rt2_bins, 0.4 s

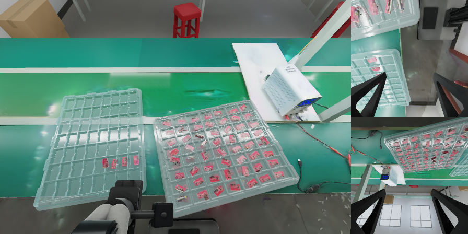R 280 -248 354, 58 -2 -81, 1 100 -2, 89. L 303 176 165, 0 0 -100, -100 1 0, 89. Camera 333 64 615, 49 -1 -87, 0 -100 1

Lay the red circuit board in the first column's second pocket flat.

0 128 128 128 128 128 128 3 141 101 114 106 117 100 91
